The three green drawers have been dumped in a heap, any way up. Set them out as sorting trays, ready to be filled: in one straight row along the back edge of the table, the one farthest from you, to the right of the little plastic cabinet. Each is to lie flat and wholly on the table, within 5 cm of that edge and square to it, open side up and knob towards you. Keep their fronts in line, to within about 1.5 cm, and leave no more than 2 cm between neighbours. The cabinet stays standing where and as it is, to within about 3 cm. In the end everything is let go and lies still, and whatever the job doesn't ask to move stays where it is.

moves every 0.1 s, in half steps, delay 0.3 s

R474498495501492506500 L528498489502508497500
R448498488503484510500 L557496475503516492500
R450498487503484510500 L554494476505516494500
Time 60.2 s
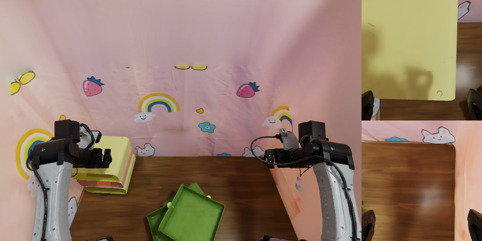C546 R598648337497590544600502504098 L421646334500589545600499501098

R440492480503482512500 L561488466507516490500
R431488472506480515500 L569490459506520489500
R417488467507476518500 L581492453505524486500
R439488474505484514500 L558490464506516489500
R441488472504484515500 L556494460504516488500
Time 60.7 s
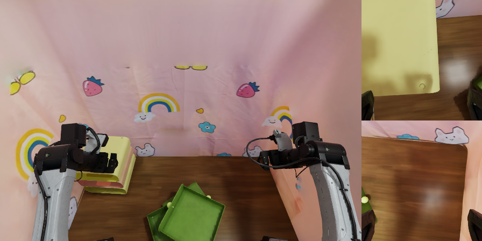C546 R591648336490590543599505513098 L429647330507589545600497491098

R434490468502480517500 L560498450502520487500
R421490458503476520500 L570500440502524484500
R439490464502482517500 L554494456504518485500
R440490460502482517500 L550496450504518485500
R435492456502480517500 L554502443501522486500
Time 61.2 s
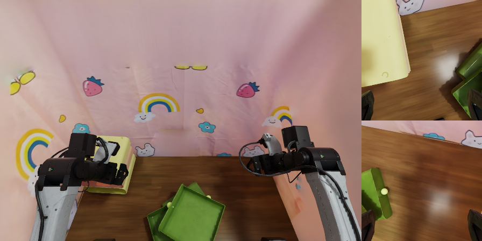C546 R577648331477588542595512527098 L442646322519587545597492476098

R426490449501476518500 L562504429499526484500
R445488463502484517500 L546500447501518486500
R446488459501484518500 L540502445499518484500
R440490450501480518500 L541508436498522486500
R432488438500476520500 L548508423496528485500
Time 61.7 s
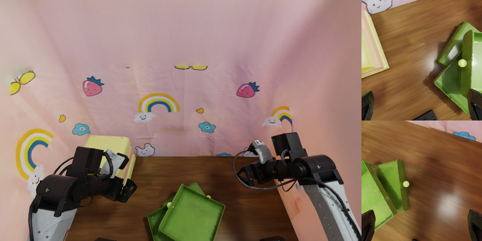C546 R565647323463585537589520541098 L453647311532585543591485461098

R434486432499476522500 L541506423498528483500
R438488433499478522500 L531506433496522485500
R447490437497482520500 L525508444495520486500
R459490449497486518500 L521506453496516489500
R468490456496490515500 L513502470496510492500
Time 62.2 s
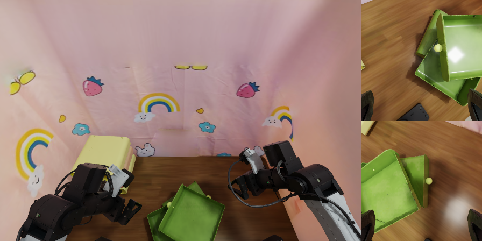C546 R553647313450581530579528555098 L460648297545581537581479446098

R473490462496492512500 L509498482498504493500
R479490464497492510500 L506498489
R485490471497494510500 L504498491
R487492475498494509500 L503498492
R485492476498494509500 L503498492
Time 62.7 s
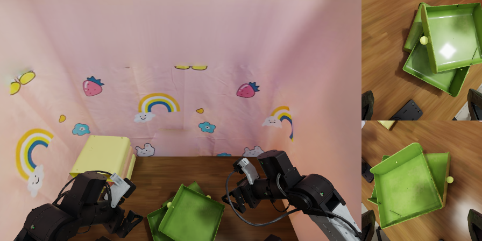C546 R545646304442578524571534562098 L462650291551580531576475440098

R485492476498494509500 L504498495
R487492478500496510500 L502498497
R490492480500496510500
R495492484500498507500
R496492489
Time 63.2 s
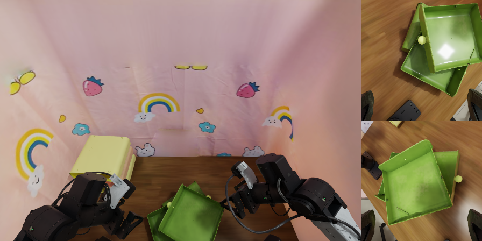C546 R543645300439576521567537564098 L463649290552579531576474440098

R496494492
R496494492
R496494492
R498494493
R499496494
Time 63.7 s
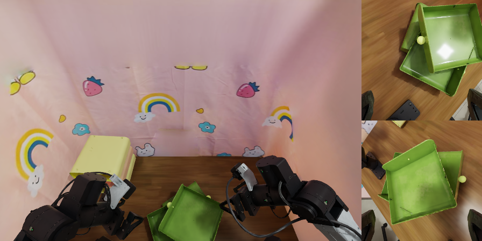C546 R542645299437575520566538564098 L463649290553579531575473440098

R498496496
hold
hold
hold
hold
